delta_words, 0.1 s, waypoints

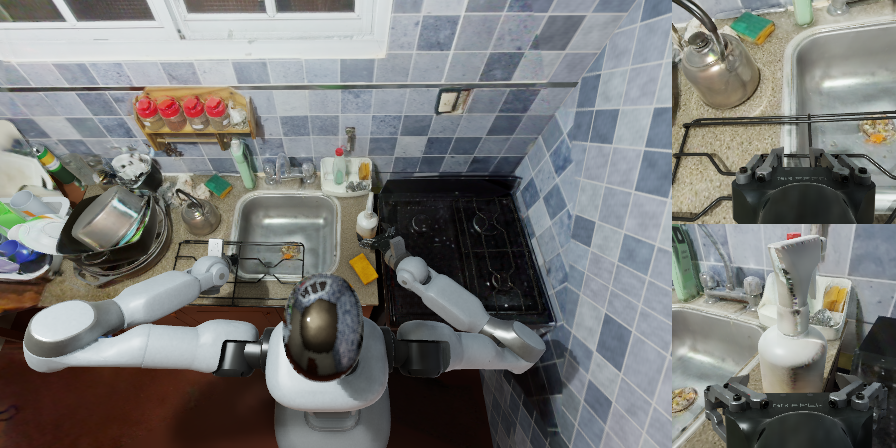R 120 1166 615, -38 46 80, 90 1 43, 101. L -387 1154 499, -12 82 56, 99 14 1, 32. Camera 1406, 0 88 47, 100 0 0

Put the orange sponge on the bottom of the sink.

R right 10 up 21 near 28 tipnear 5 ccw 1 tipright 4 open 1 L right 1 tipaway 0 open 1
